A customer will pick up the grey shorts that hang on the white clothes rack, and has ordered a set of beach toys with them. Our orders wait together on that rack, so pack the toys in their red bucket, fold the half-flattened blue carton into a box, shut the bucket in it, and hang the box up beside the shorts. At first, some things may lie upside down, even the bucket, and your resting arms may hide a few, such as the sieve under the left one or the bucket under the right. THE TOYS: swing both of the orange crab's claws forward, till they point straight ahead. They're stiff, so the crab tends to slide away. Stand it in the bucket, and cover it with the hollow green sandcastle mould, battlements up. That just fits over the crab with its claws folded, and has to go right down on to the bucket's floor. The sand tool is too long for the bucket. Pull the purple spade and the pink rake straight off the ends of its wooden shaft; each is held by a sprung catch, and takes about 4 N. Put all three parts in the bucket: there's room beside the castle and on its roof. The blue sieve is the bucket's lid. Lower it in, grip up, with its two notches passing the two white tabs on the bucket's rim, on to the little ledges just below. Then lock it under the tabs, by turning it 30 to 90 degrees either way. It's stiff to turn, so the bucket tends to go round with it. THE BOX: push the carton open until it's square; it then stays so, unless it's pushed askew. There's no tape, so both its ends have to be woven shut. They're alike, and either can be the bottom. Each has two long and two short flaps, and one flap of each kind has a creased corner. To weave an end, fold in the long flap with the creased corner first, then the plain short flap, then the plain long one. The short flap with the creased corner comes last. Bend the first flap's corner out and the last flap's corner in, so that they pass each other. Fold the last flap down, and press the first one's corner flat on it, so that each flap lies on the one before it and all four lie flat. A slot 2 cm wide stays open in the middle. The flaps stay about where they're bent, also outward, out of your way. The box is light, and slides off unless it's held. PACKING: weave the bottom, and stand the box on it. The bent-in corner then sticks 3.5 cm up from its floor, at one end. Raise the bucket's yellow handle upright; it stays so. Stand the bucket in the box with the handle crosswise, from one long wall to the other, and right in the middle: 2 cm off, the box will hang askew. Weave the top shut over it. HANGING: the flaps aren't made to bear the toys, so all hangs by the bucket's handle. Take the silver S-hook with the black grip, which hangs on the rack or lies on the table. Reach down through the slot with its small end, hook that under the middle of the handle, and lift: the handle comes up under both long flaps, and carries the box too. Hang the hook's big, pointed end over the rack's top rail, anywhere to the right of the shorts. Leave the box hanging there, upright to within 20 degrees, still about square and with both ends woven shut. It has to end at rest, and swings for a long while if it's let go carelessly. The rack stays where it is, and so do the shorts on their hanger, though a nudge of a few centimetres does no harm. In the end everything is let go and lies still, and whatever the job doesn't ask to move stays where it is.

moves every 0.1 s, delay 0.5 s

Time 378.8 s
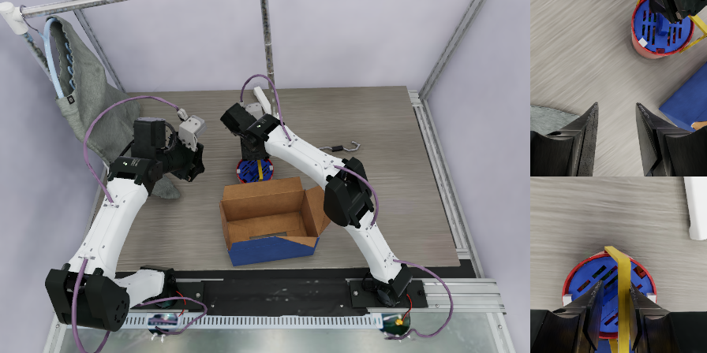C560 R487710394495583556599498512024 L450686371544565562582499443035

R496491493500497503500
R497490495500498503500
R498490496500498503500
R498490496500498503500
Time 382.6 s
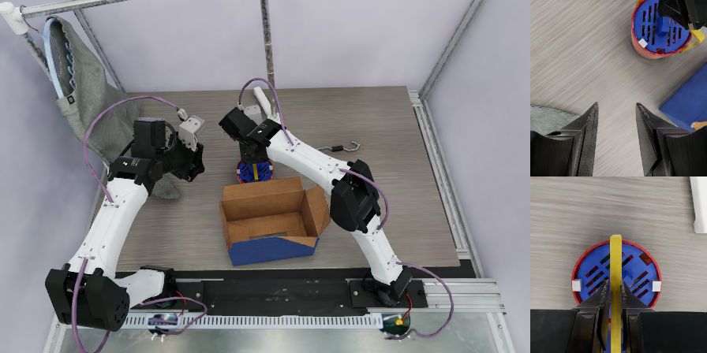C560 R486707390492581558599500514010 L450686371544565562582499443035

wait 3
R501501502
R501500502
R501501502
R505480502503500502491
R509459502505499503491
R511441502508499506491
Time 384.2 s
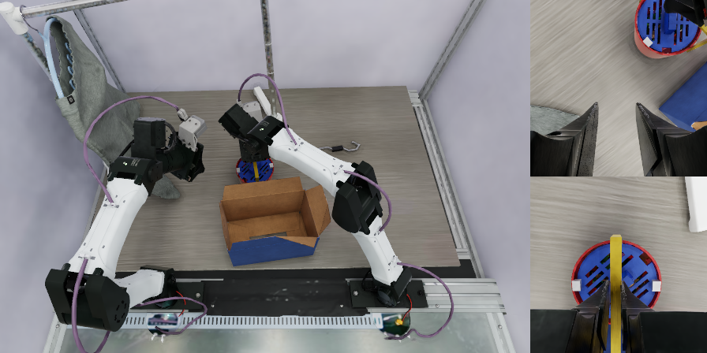C560 R486697389488579560599502516010 L450686371544565562582499443035

R506428509517490513491
R506422508519490514491
R507427503517489510491
R508428498515487508491
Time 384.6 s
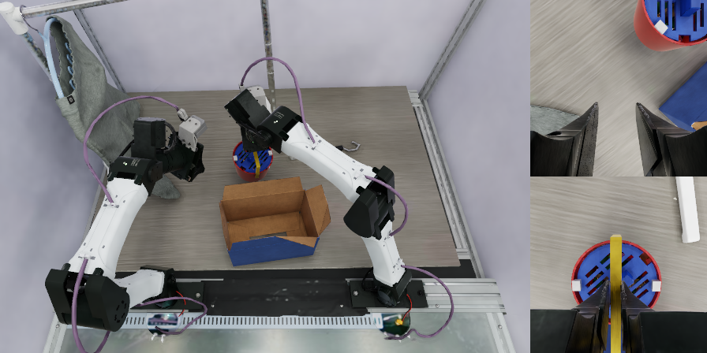C560 R486684388478573564597508524010 L450686371544565562582499443035

R507422487515485508491
R508419476514485508491
R505433464512485507491
R500447455511485507491
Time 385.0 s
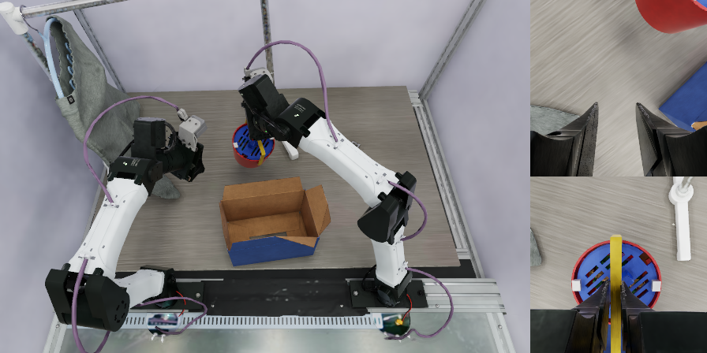C560 R488668388466564569593511535010 L450686371544565562582499443035

R498464462508488507491
R498481461505489504491
R499491465503490502491
R501498466501491500491
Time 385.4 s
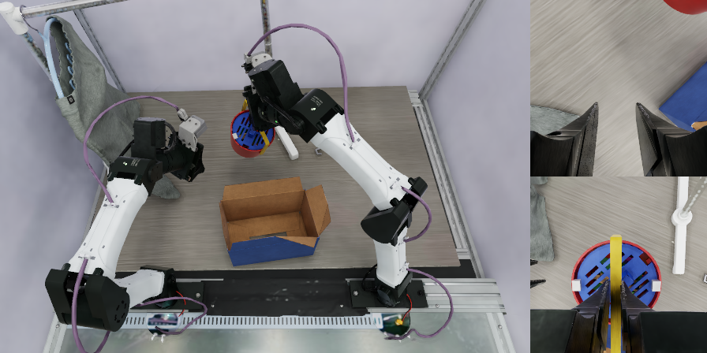C560 R488653385456557569587511547010 L450686371544565562582499443035

R502497462500491499491
R503495458500490499491
R505494461499491499491
R508495462499491498491
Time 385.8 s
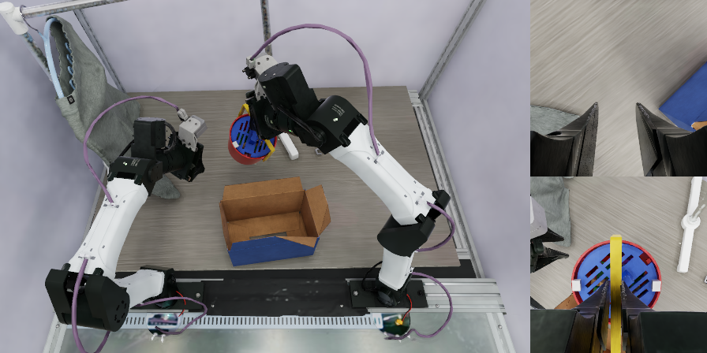C560 R489646372447554565581510558010 L450686371544565562582499443035

R508494466498492498491
R507495470498493498491
R506494476499494499491
R505492480499495499491
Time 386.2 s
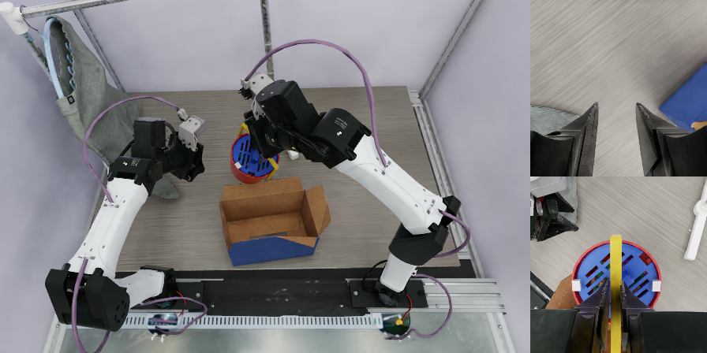C560 R490649360445560558576507565010 L450686371544565562582499443035

R504489484500496501491
R503487486500497501491
R500490488500497501491
R500493490499498500491
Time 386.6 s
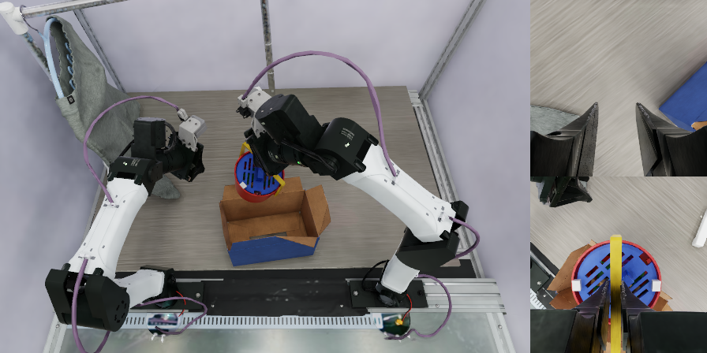C560 R491650350445566551571505570010 L450686371544565562582499443035

R498497492499498500491
R497501494499498499491
R496503495499498499491
R494501498
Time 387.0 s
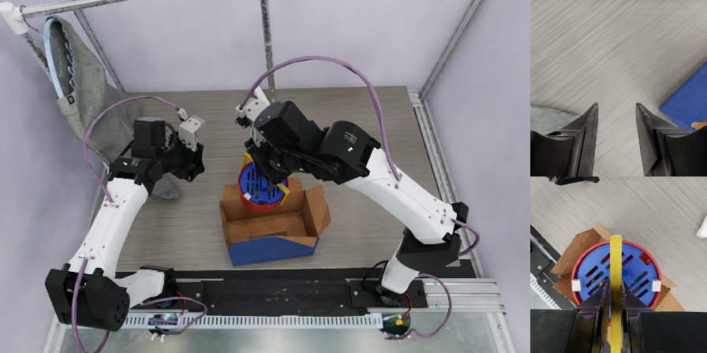C560 R493650344446569547568503573010 L450686371544565562582499443035

R493499500
R493497502
R493496503
R493496503
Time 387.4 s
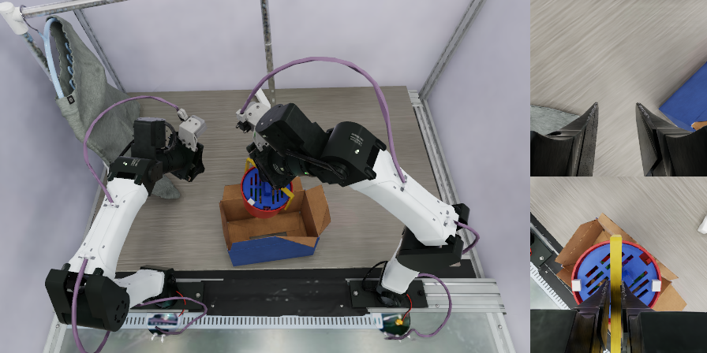C560 R495649341446571545566503575010 L450686371544565562582499443035

R493496503
R493497503
R493497503
R493497503
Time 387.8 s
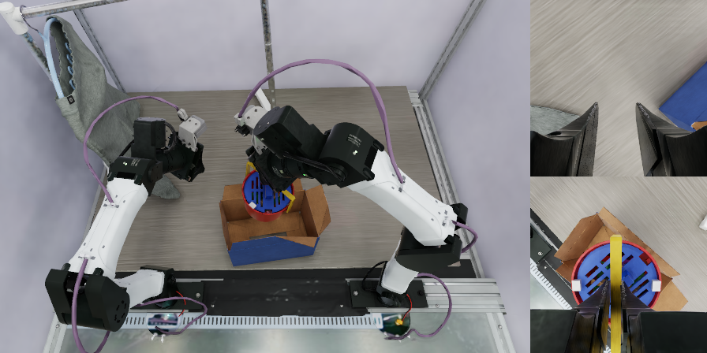C560 R495650340447573544566502575010 L450686371544565562582499443035

R493497503
R493497503
R493497503
R493497503
R493497503
R493497503
R494498502
R495497502
R495497502
R495497502
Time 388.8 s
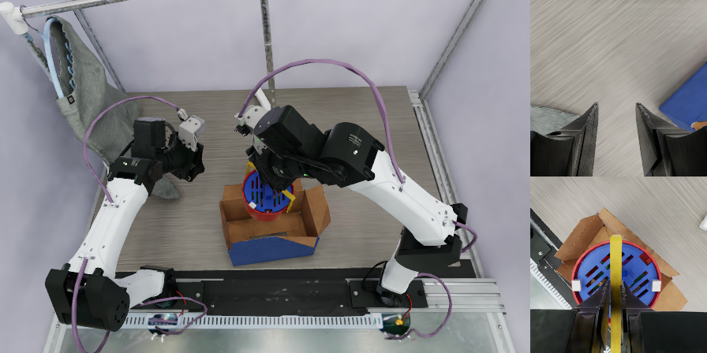C560 R495650340447572544566502575010 L450686371544565562582499443035

R495497502
R495497502
R495497502
R495497502
R495497502
R496497502
R497498501
R498498501
R498499501
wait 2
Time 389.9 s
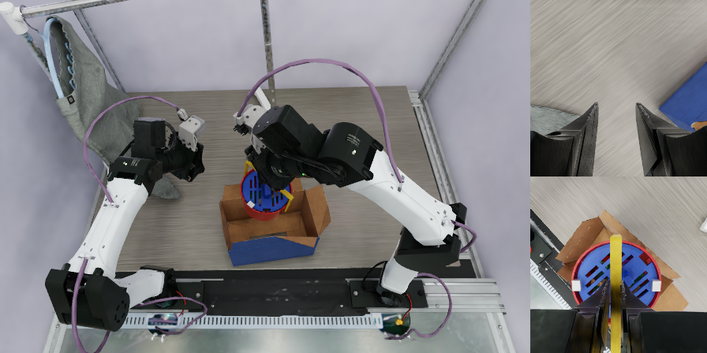C560 R494650340446572544566503576010 L450686371544565562582499443035

R501504501497503498491
R503509500495506495491
R504512500494507493491
R507517498493507491491
R508520500496509494491
R507520502498512497491
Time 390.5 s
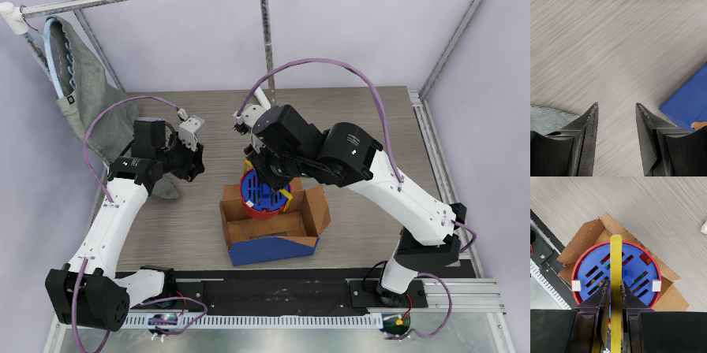C560 R493649340446571544565503576010 L450686371544565562582499443035

R510522501498513494491
R514518501497513490491
R512513503499515495491
R510520505500518496491
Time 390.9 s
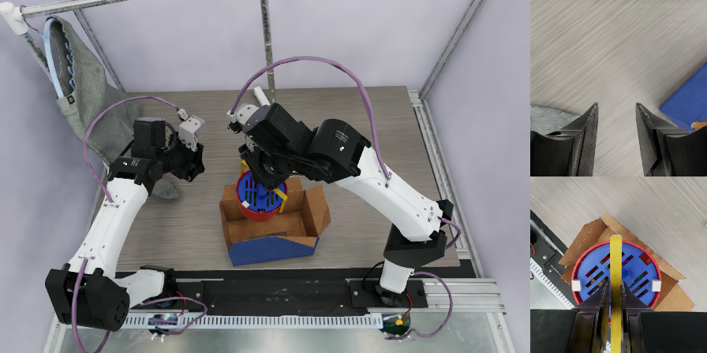C560 R491652341449575543568505573010 L450686371544565562582499443035

R510529505500519496491
R511530504500520498491
R512522504502520501491
R513516505504520503491
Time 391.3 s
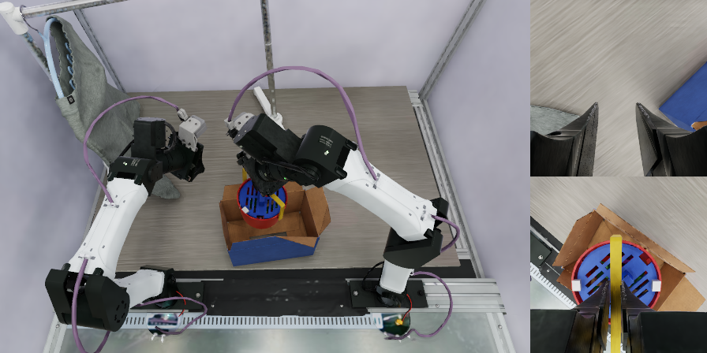C560 R491658340457579544575504566010 L450686371544565562582499443035

R514513505505520503491
R514515505504520502491
R514519506504521501491
R515522506503521500491
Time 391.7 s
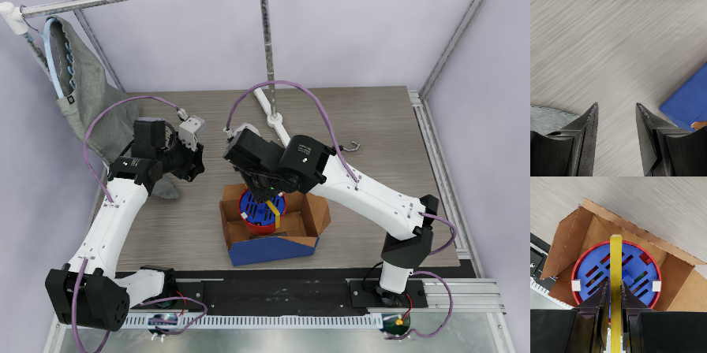C560 R491669341467583546583502556010 L450686371544565562582499443035

R516523505504521499491
R516522505504520499491
R517522505504520498491
R517523505504520498491
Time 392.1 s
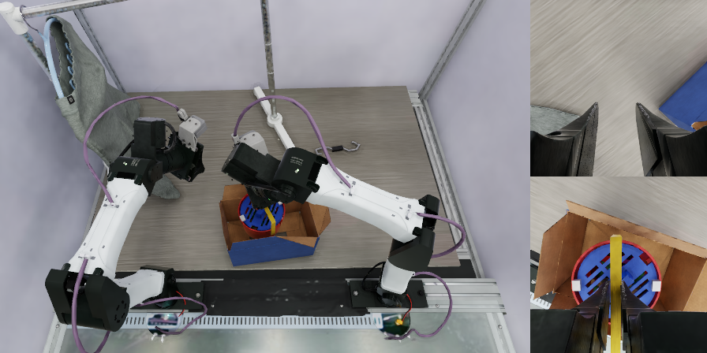C560 R491676341473582550590503543010 L450686371544565562582499443035

R517524505503516498491
R516526503503512497491
R515526503502507496491
R515521503503504495491
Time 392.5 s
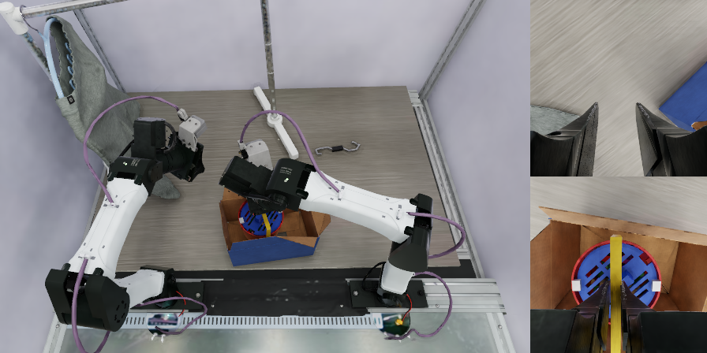C560 R491684341480582553596504528010 L450686371544565562582499443035

R514516503504502496491
R514510503504502496491
R516509502504502495491
R517506502503502495491
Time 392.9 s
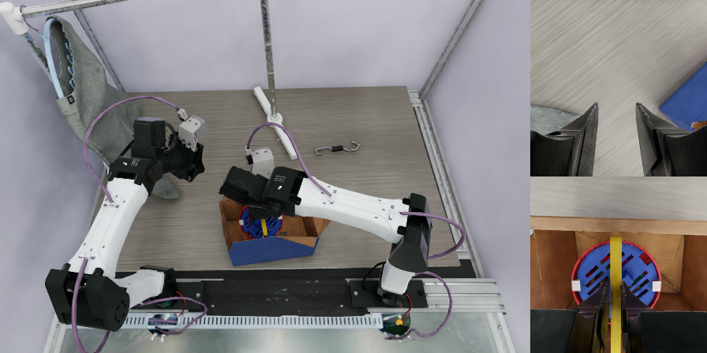C560 R492692341486583555598506517010 L450686371544565562582499443035

R518507501503502494491
R520508501503502493491
R520509501503502493491
R520508501503502493491
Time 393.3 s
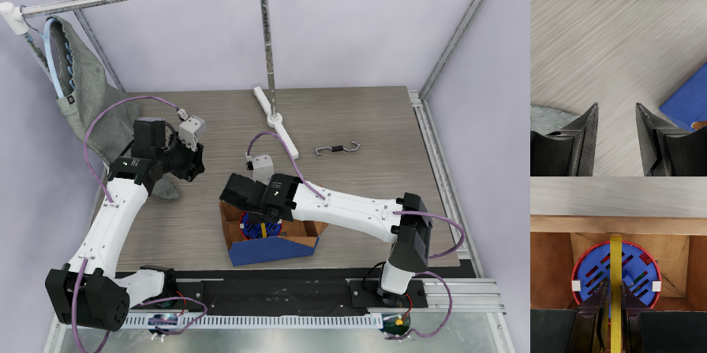C560 R492698341486583554599506516010 L450686371544565562582499443035

R520505501503502494491
R519502501503502494491
R519501501503502494491
R519500501503502494491
